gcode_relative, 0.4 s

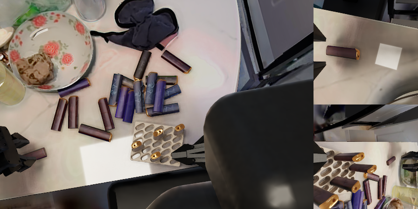R 140 45 30, 8 82 -56, 100 -9 1, 0. L 191 373 70, 4 -21 -98, 95 30 -2, 33. Camera 69 109 874, 22 -3 -97, -15 -99 0

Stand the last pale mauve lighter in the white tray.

T2 G91 G1 X-0.5 Y8.5 Z-4.6 A-0.6 B-1.3 C-3.8 S34.3
